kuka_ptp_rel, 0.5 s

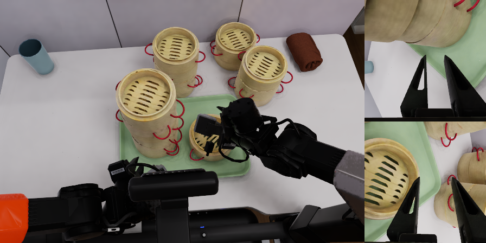R joints 44 86 -56 12 -16 -44, 281 -126 150, 71 35 -61, 71 -31 63, 35. L joints -79 89 -54 26 50 4, 173 96 133, 79 -19 -59, -61 -39 -69, 20. Camera -31 -15 832, 41 -1 -91, -7 -100 -2

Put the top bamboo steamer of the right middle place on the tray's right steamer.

R: PTP_REL {A1 -25.54, A2 3.80, A3 -13.18, A4 8.13, A5 13.97, A6 15.53}
R: GRIP(35.8)
L: PTP_REL {A1 -3.38, A2 27.35, A3 -15.46, A4 -4.64, A5 7.38, A6 15.45}
L: GRIP(18.9)
